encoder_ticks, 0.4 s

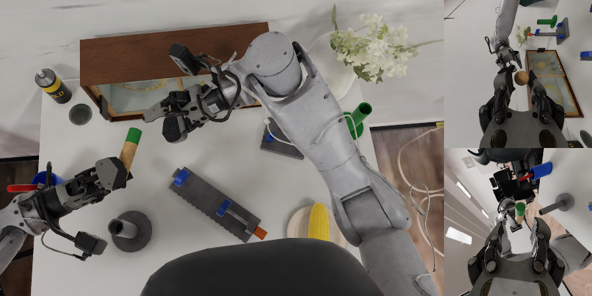R joints -26 -82 52 -71 16 44 77, 437 113 320, -21 91 -36, -14 -39 -91, 59. L joints -87 7 106 -114 108 22 42, 355 183 296, 35 -94 -2, -4 1 -100, 27. Camera 188 12 975, 28 -3 -96, -9 -100 0
1755,1111,2644,1240,2235,2544,2925,59,1055,2132,3255,753,3275,2295,2531,27

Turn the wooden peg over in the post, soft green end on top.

1755,1111,2644,1240,2235,2544,2925,60,1066,2180,3217,762,3306,2277,2544,0
